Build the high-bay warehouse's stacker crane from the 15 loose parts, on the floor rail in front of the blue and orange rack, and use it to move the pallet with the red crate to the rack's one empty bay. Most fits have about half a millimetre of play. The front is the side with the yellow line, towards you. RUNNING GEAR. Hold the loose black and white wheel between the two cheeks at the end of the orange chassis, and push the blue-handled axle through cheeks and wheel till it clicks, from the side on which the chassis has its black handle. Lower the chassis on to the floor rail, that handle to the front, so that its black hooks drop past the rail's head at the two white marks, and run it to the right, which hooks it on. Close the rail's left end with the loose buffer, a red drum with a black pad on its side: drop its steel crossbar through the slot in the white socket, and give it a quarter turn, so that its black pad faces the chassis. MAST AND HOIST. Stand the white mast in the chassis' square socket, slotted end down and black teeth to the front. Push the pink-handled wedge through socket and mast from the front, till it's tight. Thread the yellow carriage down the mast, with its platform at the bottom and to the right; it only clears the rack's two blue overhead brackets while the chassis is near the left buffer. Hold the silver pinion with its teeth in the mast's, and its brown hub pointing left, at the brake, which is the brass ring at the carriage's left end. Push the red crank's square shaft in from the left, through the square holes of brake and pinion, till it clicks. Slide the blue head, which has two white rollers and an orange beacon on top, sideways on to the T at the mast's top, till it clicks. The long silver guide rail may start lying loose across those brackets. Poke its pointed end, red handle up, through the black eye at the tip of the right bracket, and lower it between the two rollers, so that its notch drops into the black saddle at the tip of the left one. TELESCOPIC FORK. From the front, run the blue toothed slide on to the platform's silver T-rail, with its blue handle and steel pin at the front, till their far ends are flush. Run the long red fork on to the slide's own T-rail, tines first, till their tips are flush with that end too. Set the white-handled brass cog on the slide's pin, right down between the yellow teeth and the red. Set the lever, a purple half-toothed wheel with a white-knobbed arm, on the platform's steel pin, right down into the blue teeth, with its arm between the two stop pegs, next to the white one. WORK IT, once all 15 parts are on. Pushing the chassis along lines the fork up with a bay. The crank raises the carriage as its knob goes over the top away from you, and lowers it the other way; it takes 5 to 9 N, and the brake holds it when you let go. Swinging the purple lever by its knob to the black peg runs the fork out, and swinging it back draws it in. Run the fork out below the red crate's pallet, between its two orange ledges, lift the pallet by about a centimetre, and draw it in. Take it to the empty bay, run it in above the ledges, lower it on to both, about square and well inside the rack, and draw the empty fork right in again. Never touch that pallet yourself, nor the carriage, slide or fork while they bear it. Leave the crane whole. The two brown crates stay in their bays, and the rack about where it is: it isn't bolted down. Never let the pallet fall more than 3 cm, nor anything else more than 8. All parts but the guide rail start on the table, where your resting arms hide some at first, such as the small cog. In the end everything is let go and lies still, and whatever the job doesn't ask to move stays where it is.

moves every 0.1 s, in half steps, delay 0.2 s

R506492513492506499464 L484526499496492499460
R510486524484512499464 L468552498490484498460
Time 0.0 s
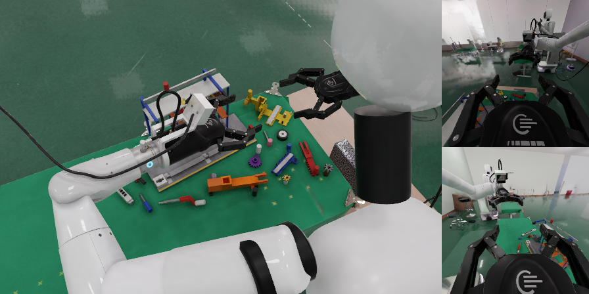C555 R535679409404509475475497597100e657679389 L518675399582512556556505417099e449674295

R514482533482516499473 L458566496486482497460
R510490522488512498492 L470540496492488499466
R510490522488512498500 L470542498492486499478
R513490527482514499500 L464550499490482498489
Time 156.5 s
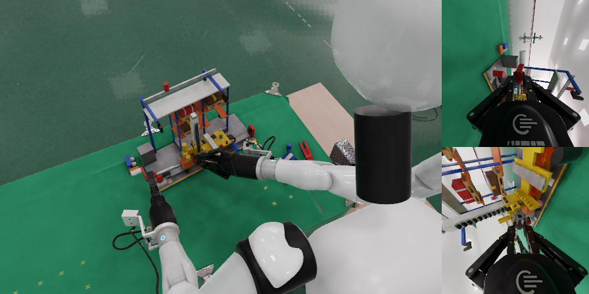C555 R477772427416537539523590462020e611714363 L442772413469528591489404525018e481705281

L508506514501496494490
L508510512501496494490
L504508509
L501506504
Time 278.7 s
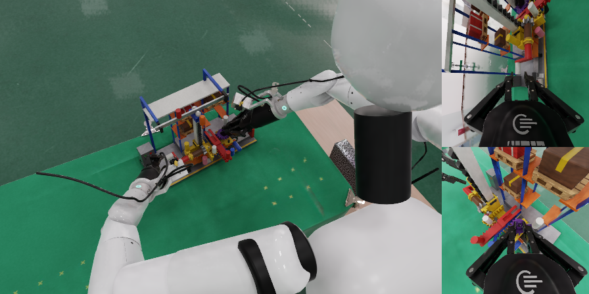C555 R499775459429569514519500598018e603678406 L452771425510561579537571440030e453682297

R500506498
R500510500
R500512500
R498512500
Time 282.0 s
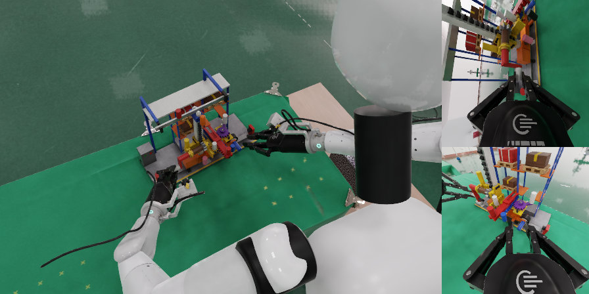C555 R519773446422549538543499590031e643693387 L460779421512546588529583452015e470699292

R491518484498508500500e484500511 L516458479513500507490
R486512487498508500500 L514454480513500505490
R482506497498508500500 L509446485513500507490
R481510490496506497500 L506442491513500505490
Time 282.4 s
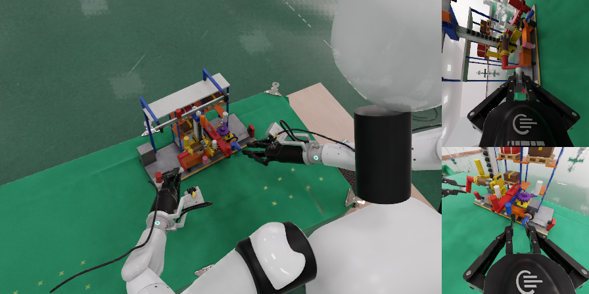C555 R519777442424549542548499588031e641695386 L463773416510540591524588459015e475701282

R481510492496508497500 L500438498515500507490e521506475
R480508496496508497500 L497436504515500507490e520506481
R479512492496508497500 L492440511513500507490
R479510494496508497500 L489440516513500507490
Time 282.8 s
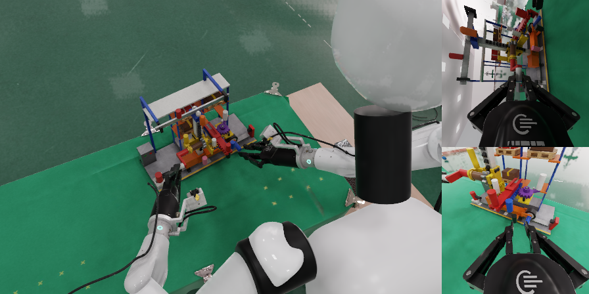C555 R516779441427552545552499585031e636696389 L465763414509532594519592467015e478702276

R481510492496506499500 L483442523513500507490
R480510496496504499500 L478444529513498505490
R486512501 L473452534510498502490
R487510504498502498500 L471458535508498501490
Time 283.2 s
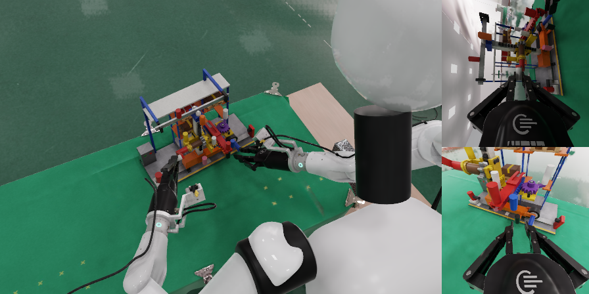C555 R512782440430554547556500583031e630697390 L463753417508525596514595474015e479702276

R489510506 L469468535
R486510508 L469478533
R488510508 L470488529500500498490
R486508508500502500500 L471496527
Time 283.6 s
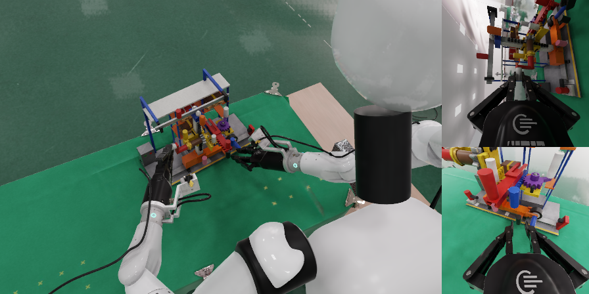C555 R510784441432555548557500582031e626698390 L459748423507522597513597477015e477702280

R491504504 L473504523496498497490
R494500501 L476510520
L479518514496498497490
L482526509494498497490
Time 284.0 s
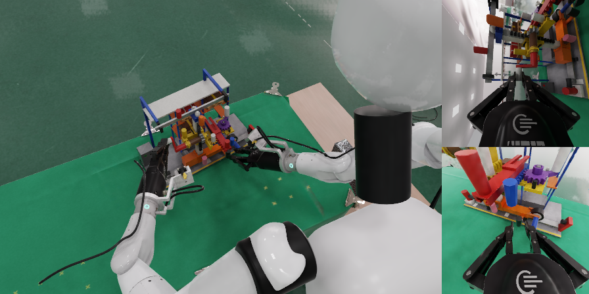C555 R508785442432555548558500582031e623699390 L455748428508523597514596476015e474701287

L487530504
L490532498
L493528495
L495524493
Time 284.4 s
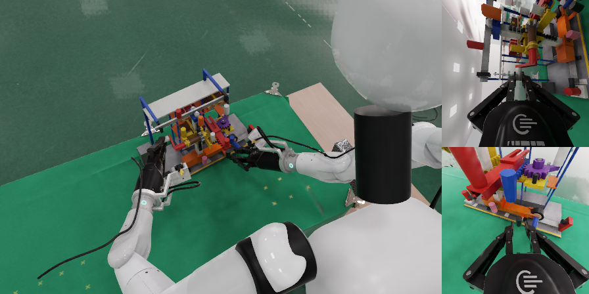C555 R508785443432555548558500582031e623699390 L453750431508523597516596476015e473701291

L498522491
L500516492
L503510493
L505506493
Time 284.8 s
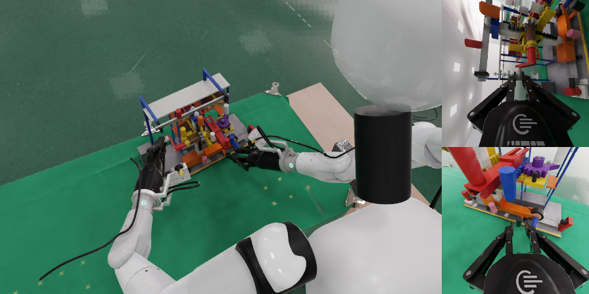C555 R508785443432555548558500582031e623698390 L453750431508523597516596476015e473701292

L503506493
L505502495
L507498495
L507498497
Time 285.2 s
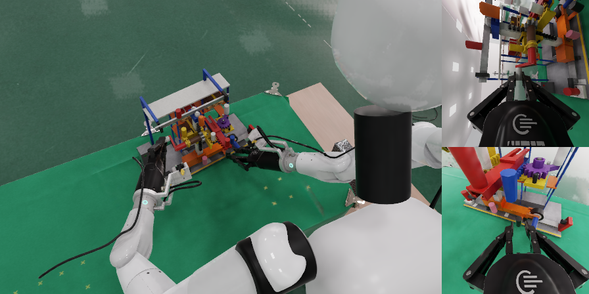C555 R508785443432555548558500582031e623698390 L453750431507524597516595475015e473701290

L502500498
L502502498
hold
hold
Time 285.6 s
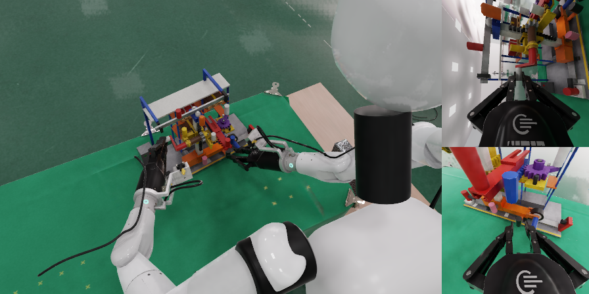C555 R508785443432555548558500582031e623699390 L454749430507525597516595474015e473701289

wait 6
R489510506 L500502500500502500514
R479518514 L500500502500502500510
R473516513 L500500502500500500508
R476514508 L495494503
R486508501500500500490 L493496503
R494502497500500500490 L493496503
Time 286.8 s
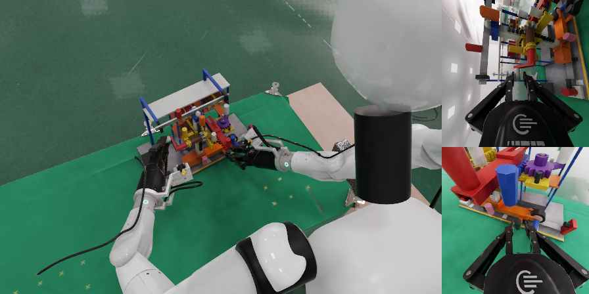C555 R505788446432555549558499581031e619700389 L455750430508525596516595474025e472701289

R497500495498498500492 L493496503
R499500496 L495494503
R484500489 L483496495496498497500
R470500478 L470496486491500494500
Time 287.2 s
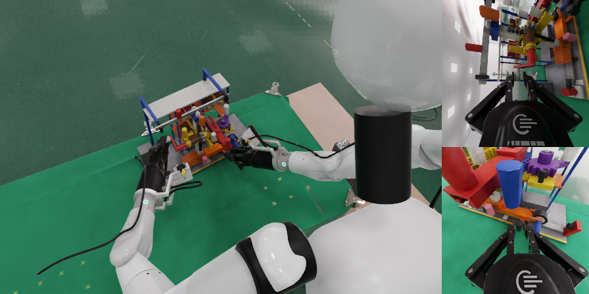C555 R503789446432556548558500582021e617700389 L455750430508525596516595474025e472700289

R473502479 L474498487492500499500
R470500476 L476498487496500501500
R470500476 L483502485494500497500
R466500473 L473500483
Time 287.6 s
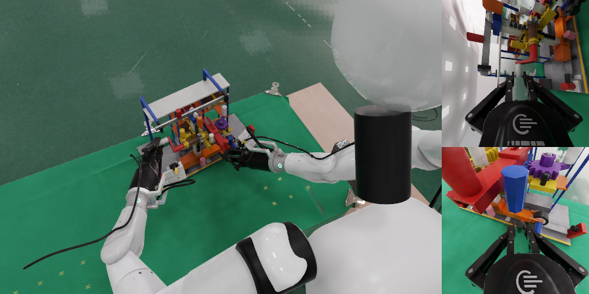C555 R500789445433556549558499581021e614700389 L450749429508529595519594470025e468697288

R470500474 L478496488496500499500
R476500477 L483498491
R477500479 L485496493
R477500479 L487498492498502500500
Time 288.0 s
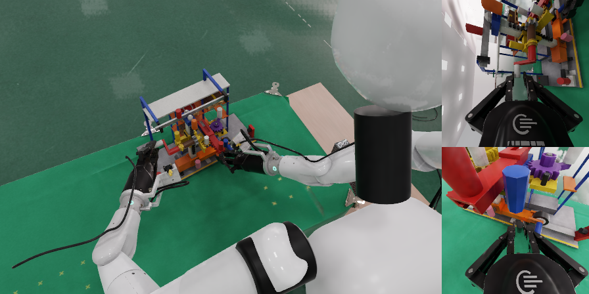C555 R496789442433556549558499581021e610701388 L446750426509532594520592467025e465695287

R479500480 L485496491
R479500480 L485496493498500498500
R483500483 L491498494
R488500486 L496496499
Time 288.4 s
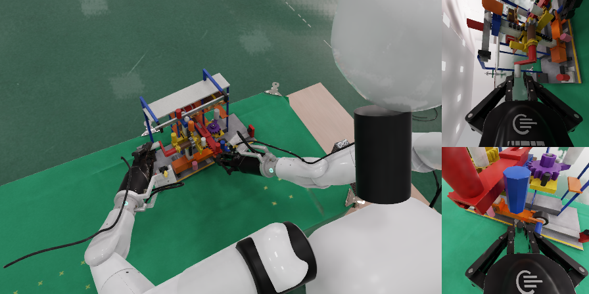C555 R493789441433556549558499581021e608702387 L444750424509533594520592466025e464693288

R492502488
R492502488
R492502488
R494500489
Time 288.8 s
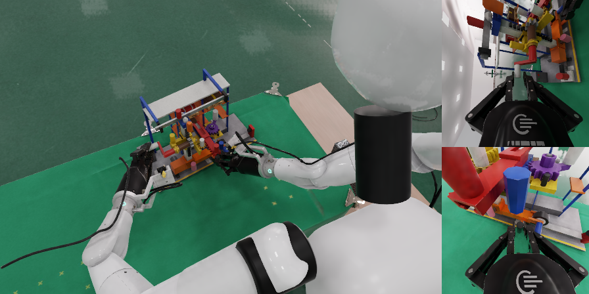C555 R493789440433556549558499581021e607702387 L443750424509533594521591465025e463693288

R494500489
R494500489
R494500489
R492500490
R489500492
R488500490
R489500492
R493500495
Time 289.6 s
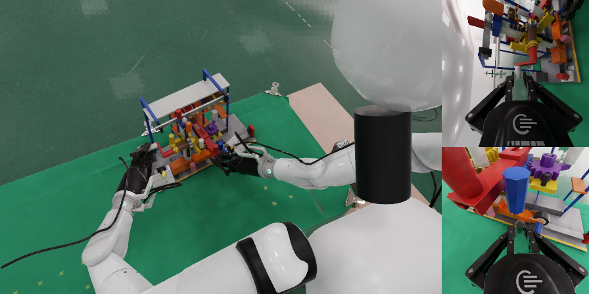C555 R492789440433556549558499581021e607702387 L443750424509533594521591465025e463692288

R495500495
R497500495
R496500497
R496500497
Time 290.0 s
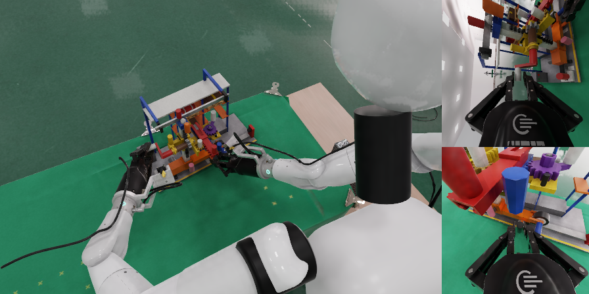C555 R491789439432556548558500582021e606702387 L443750424509533594521591465025e463692288

hold
hold
hold
R500500498500500500511
R500500498500500500511
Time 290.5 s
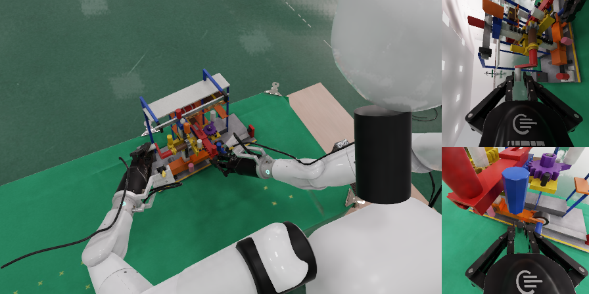C555 R491789439432556548558500582021e606702387 L443750424509533594521591465025e463692288

R502500500500502500508
R505502505
R505502507
R505500507
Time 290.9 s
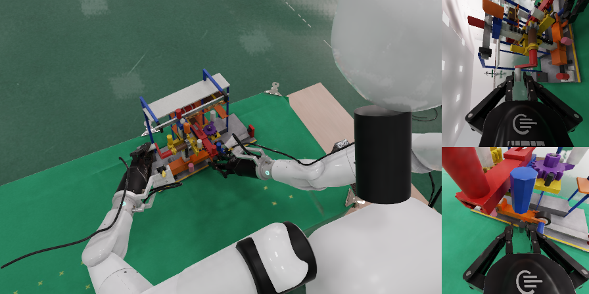C555 R490789438432556548557500582031e606702386 L443750424509533594521591465025e463692288

R503500507
R519486495
R536472482
R560462485505496507500
R572454495510490512500
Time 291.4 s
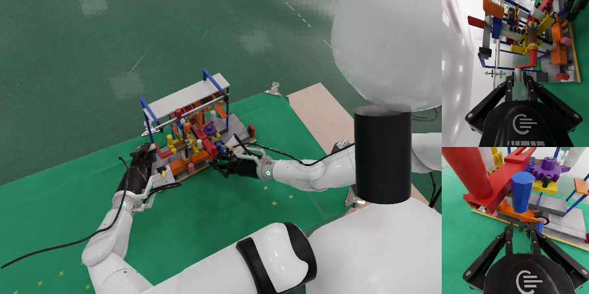C555 R492787437432555548558500582032e609702386 L443750424509533594521591465025e463692288

R581448515514492515500
R565434522515494517500
R546426527517496519500
R535424531517498519500
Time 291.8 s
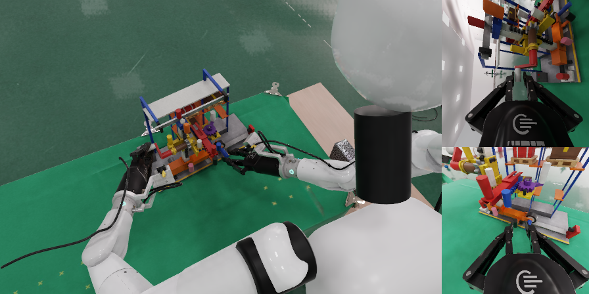C555 R503775436424545548554501584032e627701385 L443750424509533594521591465025e463692288

R510428543517504515500
R492434555517508515500
R471444558512508514500
R466462549511506508500e457504514
